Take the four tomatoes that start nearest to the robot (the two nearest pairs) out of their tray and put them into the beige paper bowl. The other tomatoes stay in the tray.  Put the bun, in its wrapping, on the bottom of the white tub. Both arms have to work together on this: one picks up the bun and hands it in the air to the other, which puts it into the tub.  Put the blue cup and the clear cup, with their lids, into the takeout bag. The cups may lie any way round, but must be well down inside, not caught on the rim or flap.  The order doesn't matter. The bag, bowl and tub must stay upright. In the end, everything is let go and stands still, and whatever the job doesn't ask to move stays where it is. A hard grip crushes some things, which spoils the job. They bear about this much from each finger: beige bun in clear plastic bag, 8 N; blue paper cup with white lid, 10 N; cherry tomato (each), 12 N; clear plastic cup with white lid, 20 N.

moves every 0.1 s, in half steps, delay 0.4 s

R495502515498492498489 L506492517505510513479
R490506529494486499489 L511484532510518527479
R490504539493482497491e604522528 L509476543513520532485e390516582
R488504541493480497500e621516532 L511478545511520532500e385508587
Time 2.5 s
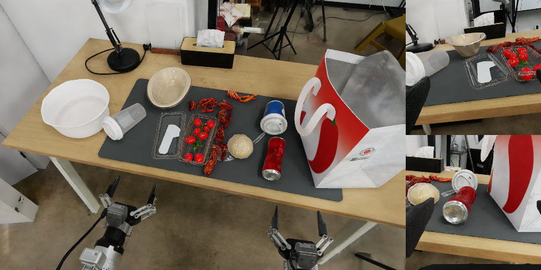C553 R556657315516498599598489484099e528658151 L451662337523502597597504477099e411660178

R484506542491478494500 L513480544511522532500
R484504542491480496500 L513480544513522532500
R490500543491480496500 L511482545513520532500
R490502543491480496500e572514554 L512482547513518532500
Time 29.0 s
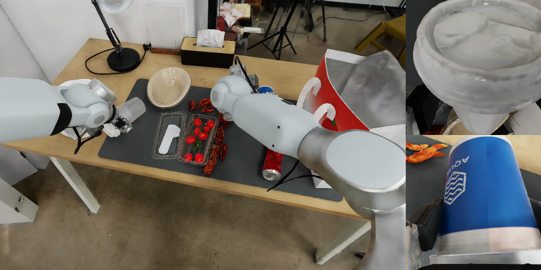C553 R552663410547567558587453484076e559583293 L429664395496580559431455556075e388548294

R492430491505474503500 L568476482514518487500
R494432489505476503500 L568474484516518487500
R500430488505476503500e532438455 L570478482514518487500
R501430485504476501500e525434452 L570478483514518487500
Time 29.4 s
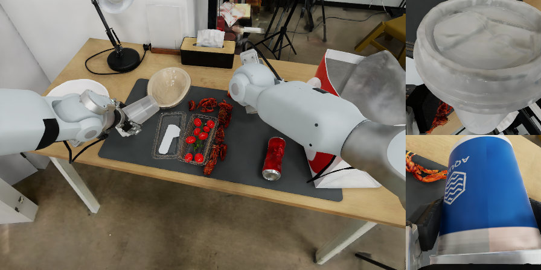C553 R551648411532566568590457500076e571572286 L442658392514574566435456562075e382548289

R507426486506478499500 L569480486514516487500
R509430484506480501500 L566486484514514487500
R509434482506482501500 L569486486514514487500e493526514
R514436481506482501500e518450449 L569486486512514487500e495528517
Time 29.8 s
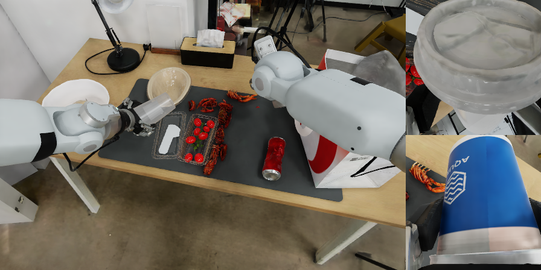C553 R550634410518564575590458514076e579562277 L456652389529564571439455565075e380550288

R518438478504482501500e514448448 L569486488513514485500
R538440476502484498500 L569484488514514487500
R544444475500486498500 L569490488512514489500
R550456473498488498500 L571486489514512489500
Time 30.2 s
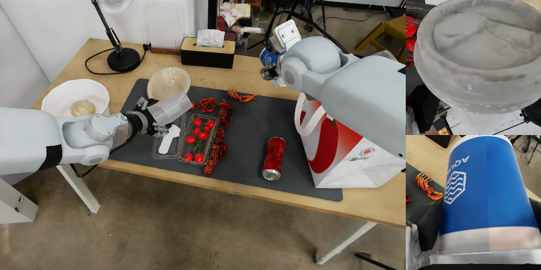C553 R552620407506560580587458525076e586553268 L470647386542553574442453567075e379553290

R554460473497488496500e507468456 L570488492514512487500
R562470475495492497500e502468461 L570488492514512487500
R568470476495494495500 L566486495514510489500
R570480475493496497500 L568486494514510487500e523536532
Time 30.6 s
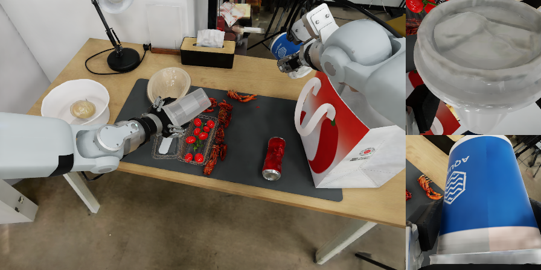C553 R559608402497559581583457535076e590546258 L484643384554540574444451567075e382557295

R571486477491498498500 L571486496514512487500e523540532
R571492477491498496500e496484482 L567488496514510487500
R571494477491498496500e493484487 L569484496516510487500
R570502475489496494500 L568486494513510485500
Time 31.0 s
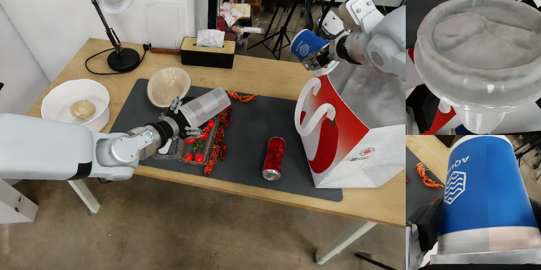C553 R570603397493562578579456542076e591541250 L499639382563527573445449566075e388561301

R568508476487496495500 L567488496513510485500
R567516476487496497500 L567486496513510485500
R562524475485494497500 L567486496513510483500e532556526
R556540474481492498500 L567484496513510483500e528566525
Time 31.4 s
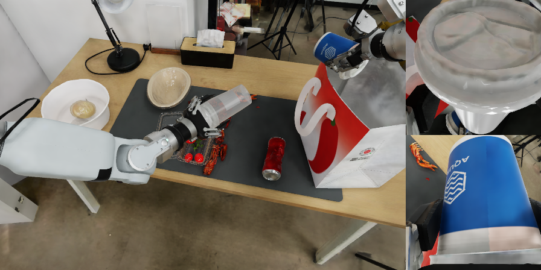C553 R584602392493568573577457548076e592540247 L513635380571512569445447565075e395567307

R554550475481494496500 L563486499512508481500
R541558479481492496500 L565482499512508479500
R530562479479490498500 L565484499512508479500
R523570481479490498500 L559484500512506479500e531580514
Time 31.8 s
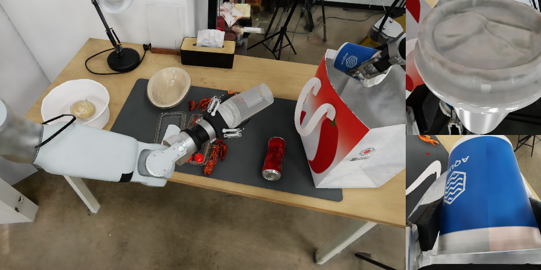C553 R596606386491576565573461556076e592540248 L527631378577497564445447564075e403575313

R519572482479492496500 L555486499510506480500e524590509
R513572483479492498500 L546490503506504478500
R511572483479490498500 L527494505503502487500
R512574481479490498500 L506500507e493536497
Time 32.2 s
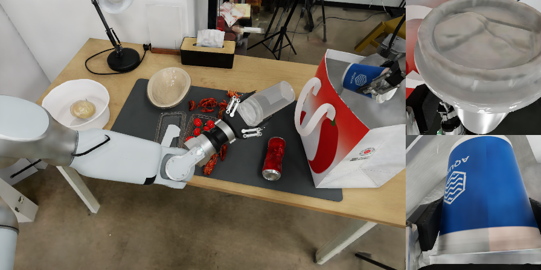C553 R604617381488584553568468566076e591544254 L541626376580480557442449564075e412586317

R511572483481492498500 L495502507e476534495
R510572482481492496500 L493504507
R508574480479492496500 L497504505
R506572480479492496500e492556540 L495502505
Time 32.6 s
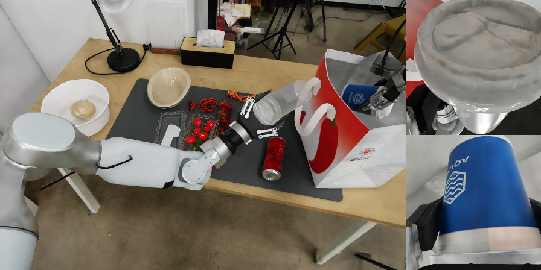C553 R606631377486591539563477574076e589550262 L549624375579469553439453564075e417598319

R506572480481492496500e493554536 L496500503e482526493
R499570484483492497500 Le480532492
R498572480482494493500 L498504502
R499574476483494489500
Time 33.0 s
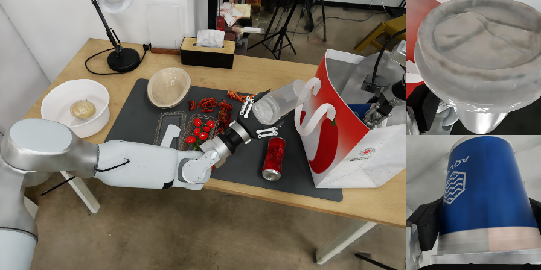C553 R609645373487596525558487580076e586558270 L549625376579469553438454564075e415602318

R499570474484494491500
R494572473485496489500 Le484526493
R494576473487498486500 Le484530491
R490548480490498492500 L495502503
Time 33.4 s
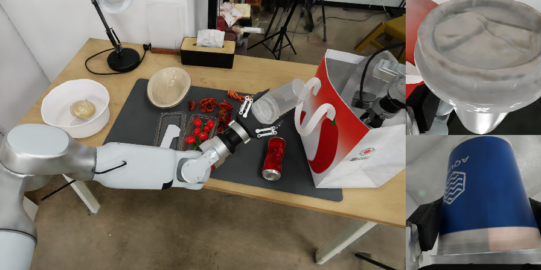C553 R610659369490599513554494584076e584567276 L548624376578468554438454563075e413605317

R490522490496498499514
R498504498498500500512
R498502498498500500509
hold
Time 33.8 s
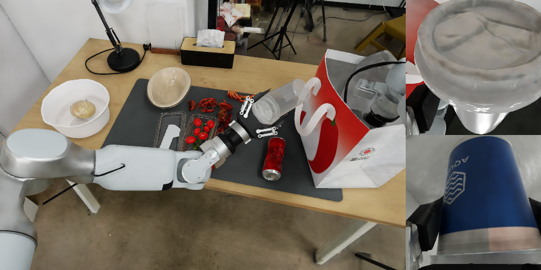C553 R610672364498600504551497586076e582570279 L549625376578469554438454563075e412608317

R494502499
R496502499
hold
R493476506502508510500
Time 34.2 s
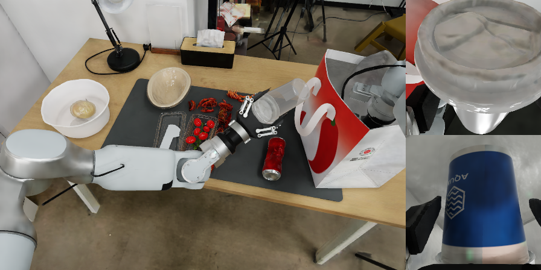C553 R610673363498600503551498586088e582570280 L548624376578468554438453563075e412608317

R486448513504518520500
R494430522508520521500
R501430522510516516500 Le491518494
R502430522510512510500 Le489522494
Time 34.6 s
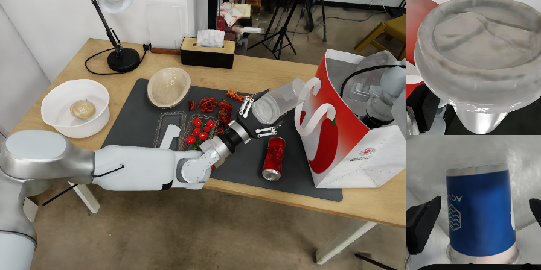C553 R609673363497600502551500586088e582571280 L548624376578468554438453563075e411609316

R503426524511510506500
R502422520513504501500
R504420518512502500500e513462475
R503426516512500498500e511466475
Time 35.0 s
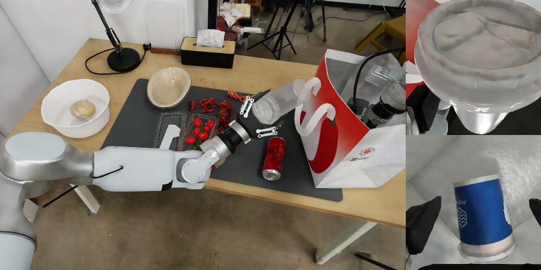C553 R606661366485599507560503580088e583570278 L548624376578469553438453563075e411610316

R497428517512498498500 Le491518494
R499426515513498493500 Le491520494
R501426514512498491500 L498502502
R502426510510496490500
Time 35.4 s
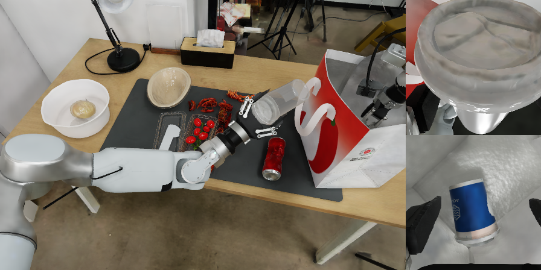C553 R607647370485598515563498578088e584564275 L548625376578468554438454563075e410611316

R502428508510496488500
R498432511510496490500
R497456507505496495500 Le493516493
R501466504505498493500 Le493518493
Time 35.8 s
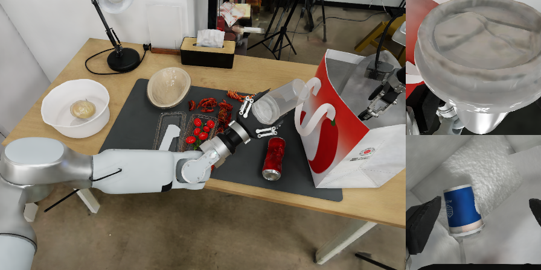C553 R607633373489597522561488579088e584556271 L548625376578468554438454563075e410613315

R503466504505498493500 L496502503
R499462504505496495500
R501470504505498495500
R500474502
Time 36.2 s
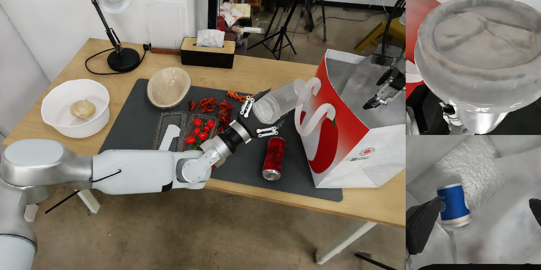C553 R607623374495596527558481580088e583550268 L549624376578468553438453563075e409614315

R500478502504498497500
R500482502
R500480502503498495500 Le495514495
R500480502 Le494516493
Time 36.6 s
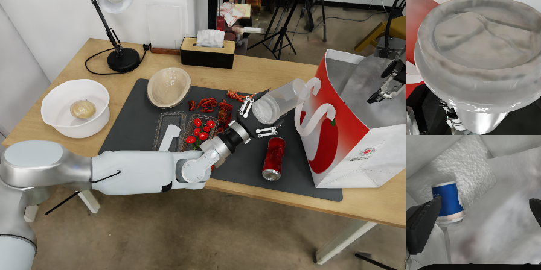C553 R607617375498595530555476580088e582547266 L548624376578468554438454563075e409615314

R498482502
R500490502
R502494502
R502496502
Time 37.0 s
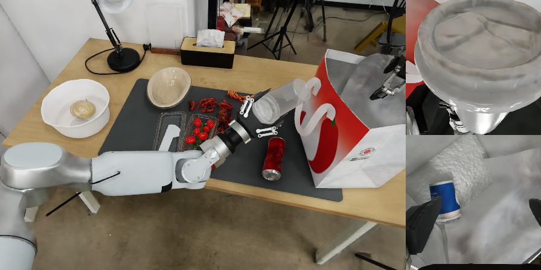C553 R607614375499595531554474580088e582545265 L549624376578469553438453563075e408616314

hold
hold
hold
hold
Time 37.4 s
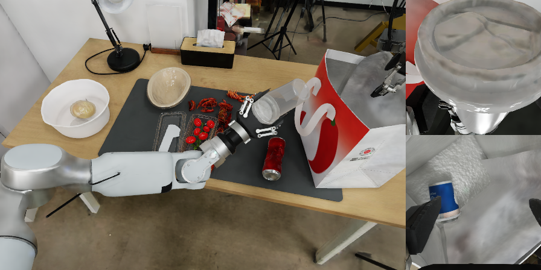C553 R607612375500595532554474580088e581545265 L548624376578468554438454563075e408617314

hold
R472494493503488504492
R443486489504476509492
R428478486505470513494
R428478486505470513500
R430480486505470513500
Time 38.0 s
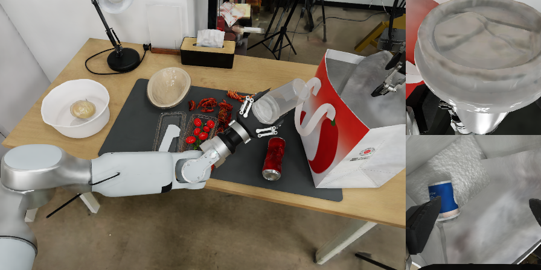C553 R606612375499595532553473581087e582544264 L548624376578468554438454563075e408618314

R430480486505470513500
R443484489504478511500
R455488491504484509500
R449486488506478509500
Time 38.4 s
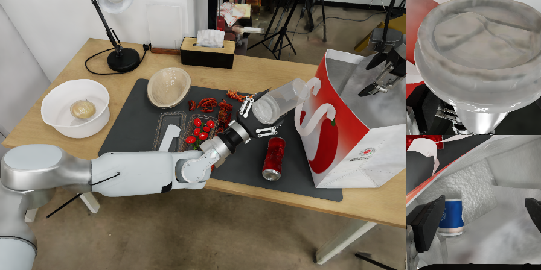C553 R593609373485593533537475589081e584542260 L548624376578468554438454563075e408618314

R436482485506472511500
R455486491504482509500
R462488494504486507500
R459490490504484509500
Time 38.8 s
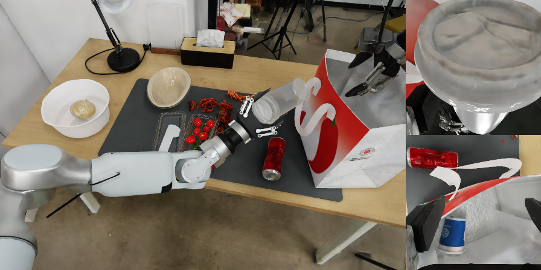C553 R582606371474591532524474594081e586542258 L548624376578468554438454563075e408618314

R455490489504482509500
R474494493503490505500
R479496496503492504500
R477494497503490504500
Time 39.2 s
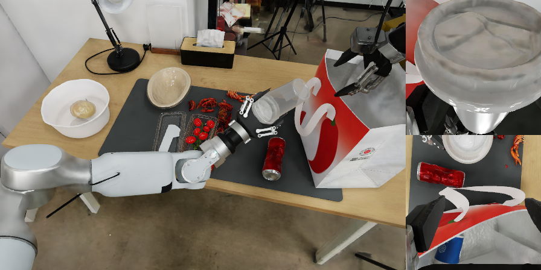C553 R572604369464588530512472595081e587542256 L548624376578468554438454563075e408618314

R477492497503490505500
R481496496501492504500
R483496495501494504500e494494499
R483496497503494504500
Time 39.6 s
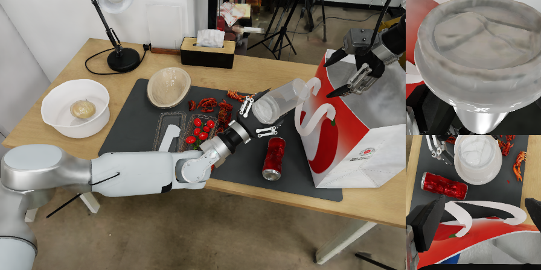C553 R567603368459586529505470595081e588542256 L548624376578468554438454563075e408618314

R487496499502494502500
R485494497501494504500
R489494498
R494498501
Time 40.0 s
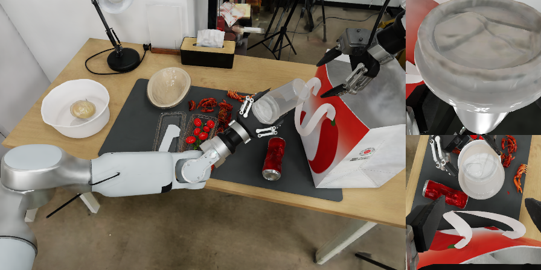C553 R563602367455585527500470595081e587542256 L548624376578468554438454563075e408618314

R496498501
R496498501
R498498500
R498498500
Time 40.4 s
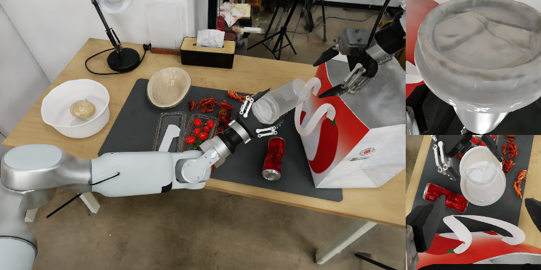C553 R561602367453584526498469595081e587542257 L548624376578468554438454563075e408618314

R498498500
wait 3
R487520505
R472540512
R480536504
R484536503
R486532509
R483538506
R485532505
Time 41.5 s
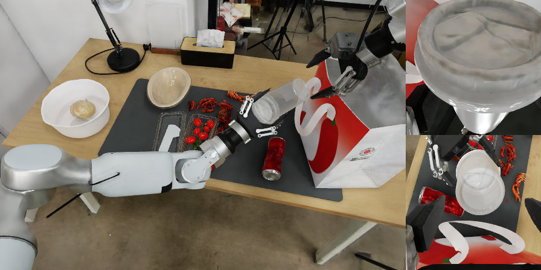C553 R557605368452584527497468595081e587543257 L548624376578468554438454563075e408618314

R491526504
R493520504
R495518503500502498495
R495516503500502498495
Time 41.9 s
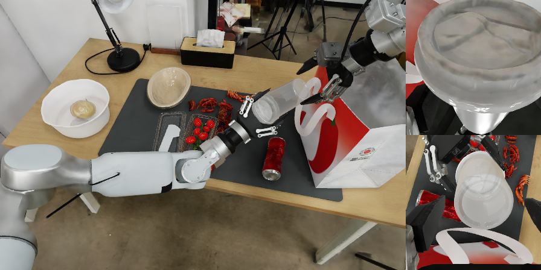C553 R554611370452584527497468595081e587544259 L548624376578468554438454563075e408618314

R494516501500500498492
R495516503500500500492
R496518501498500500492
R498512500498500498492
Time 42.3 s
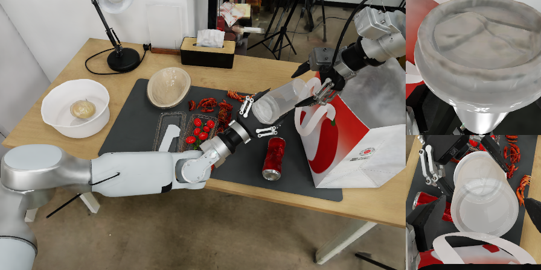C553 R552615371452584527498468595078e586544260 L548624376578468554438454563075e408618314

R500504500500500498492
R502500500500500500492
R504500499500500500492
R504500499500500500492
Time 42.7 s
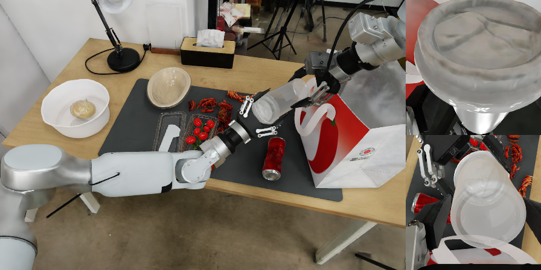C553 R551617371452584527498468595068e586545260 L548624376578468554438454563075e408618314

R504500499500500500495
R502500500500500500495
R502500500500500500506
hold
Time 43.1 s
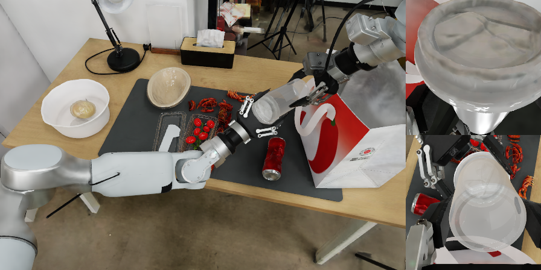C553 R551617371453584527498468595062e586545261 L549624376578468553438453563075e408618314

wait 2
L500500500500500500521
L500500500500500500521
L500500500500500500516
L500500500500500500505
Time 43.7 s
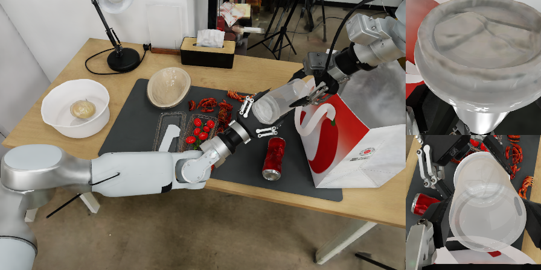C553 R551617371452584527497468595062e586545261 L549624376578468553438453563075e408618314

hold
hold
hold
R517500523505508495500 L485502487485500507500
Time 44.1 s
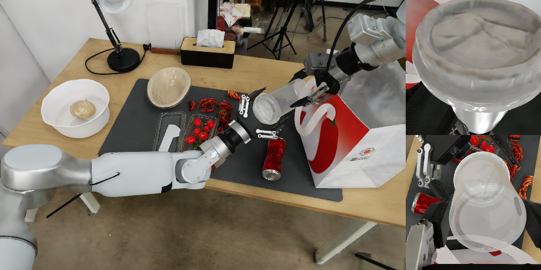C553 R551617371452584527498468595062e586545260 L549624376578468553438453563095e407617313

R536498546511516492500 L468504474468500513500
R541482553513520493500 L463490459464502514500
R539466551514520497500 L470484451466502513500
R531448543513520503500 L467486458468500513500
R523438534512518510500 L464488463468500513500
R521430524511516512500e519506484 L461496469466496515500
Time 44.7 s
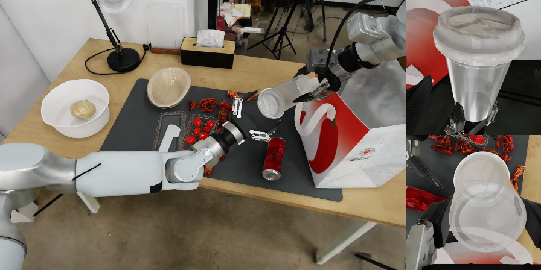C553 R556617377457584534503464593062e586544261 L543627375579483559440460569095e400613312

R521426520509516514500e521508483 L460500476468492515500
R523426514507516513500 L463504479470492514495e472486485
R532434508504518509500 L460510486468490515495e479490488
R543436499501520506500 L459514490468486515492
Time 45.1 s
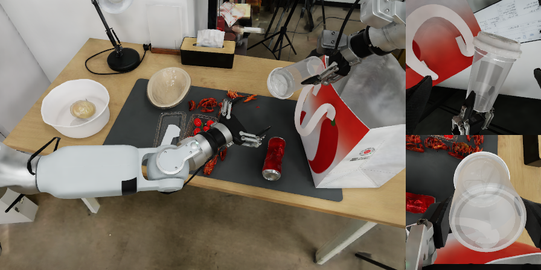C553 R562608385460579546517457589062e586544259 L535628370578508563441472576095e389606308

R550442494499520504500 L460516492470486514492
R559452488496522499500 L462516496472486514492
R564460483493522497500 L460518502473486516492
R565466480491520494500e498492492 L460520502471484516492
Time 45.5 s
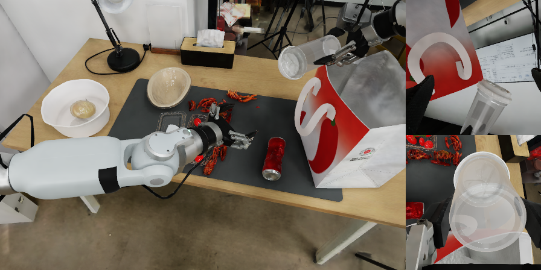C553 R567595387461575553531456584062e588543256 L525632368570533564437485577091e384602306

R567474480490520492500e496494499 L460522506470482514492
R561484479489520494500 L463522508472482514492
R565498476486520493500 L461526510473482516492e521454512
R563514479486520491500 L463524508473482516492e523444514
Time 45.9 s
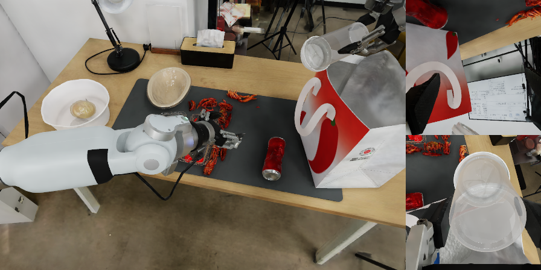C553 R580587384470578555543459581062e588540253 L516638367558555561430494572081e383598306

R559530480484518491500 L457526511473480518492
R545546481484514493500 L459528508473480518492
R538558486485514495500 L461528508473480518492
R528568488485510497500 L460528506475478515492e535456511
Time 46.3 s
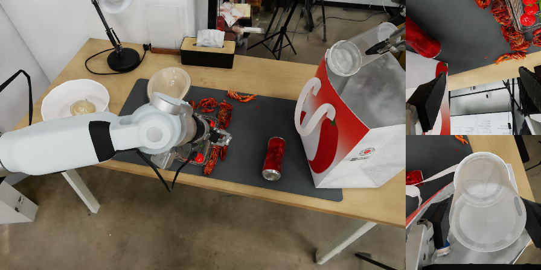C553 R593586379482584551552464577062e587540254 L508645367543574552422501562070e387592308

R522572489485508497500 L460528506475476515492e537454511
R520572490487508497500 L458528505477474519492
R517572492489508496500 L460528504477474519492
R513574495489506498500 L463530499477474517492
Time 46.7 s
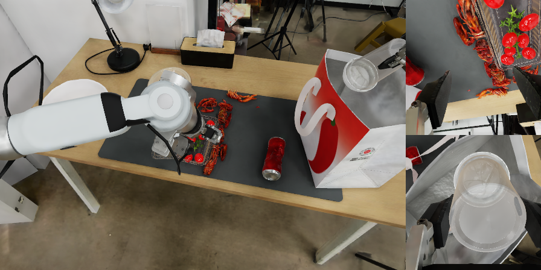C553 R602595376490589544559470575062e586541256 L500652367526588540413503550060e393585311

R515576495489506498500 L464528501479472517492e549458508
R516576499491506498500 L467528497479472517492e552452506
R513574501494504499500 L465522501483472518492
R509574504494504499500 L476514505492482512492
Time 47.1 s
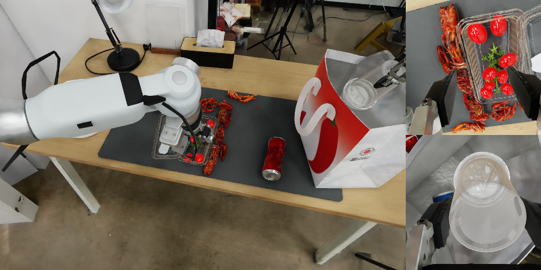C553 R606609374495593537562474574062e586544260 L491659366509596525406500533049e401579313

R509576506 L493504506499494504492e522468496
R507574513 L500500500500500500492e517460492
R505574513498502500500 L499496504502502502494
R505572513
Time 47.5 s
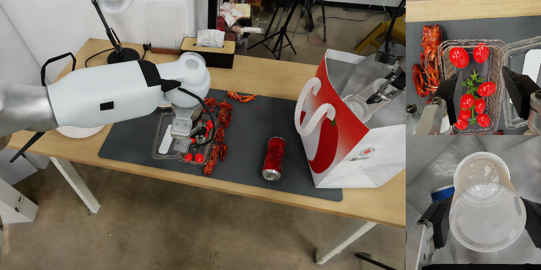C553 R609623375497595532565477573062e587549263 L485664365495599512401493515039e409573314

R503570514498502500500
R501570516498502498500 Le515472493
R499572515495504495500 Le517468492
R497574515493504493500 L496496503
